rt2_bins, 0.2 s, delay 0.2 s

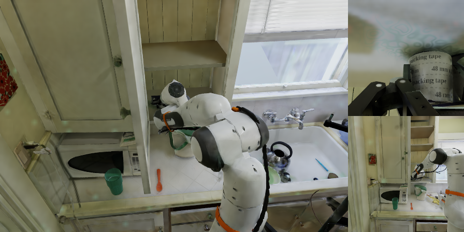R 698 -215 386, 69 -28 -67, 38 93 0, 48. Camera -132 365 1077, 62 -49 -61, -62 -78 0

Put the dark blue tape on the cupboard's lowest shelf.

0 128 128 128 128 128 128 210
